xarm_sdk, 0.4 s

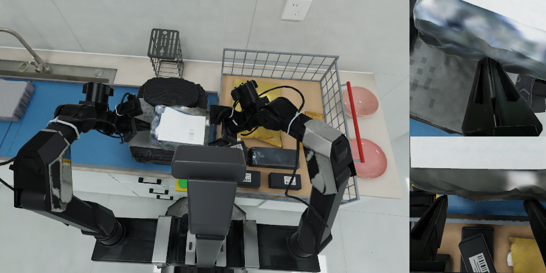R 289 -5 233, 0 71 -71, 100 -1 -1, 68. L 290 201 251, 25 -69 -68, -94 -34 0, 0. Camera -41 2 936, 41 3 -91, 6 -100 0
right.set_servo_cartesian([288.6, -5.3, 233.4, -178.9, -45.1, 88.5])
right.set_gripper_position(545)
left.set_servo_cartesian([289.6, 201.2, 250.6, 179.6, -47.5, -69.6])
left.set_gripper_position(0)

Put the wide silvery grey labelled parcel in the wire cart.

right.set_servo_cartesian([262.0, -100.3, 242.2, -180.6, -42.9, 89.0])
right.set_gripper_position(537)
left.set_servo_cartesian([265.3, 85.7, 252.4, 180.0, -49.7, -77.0])
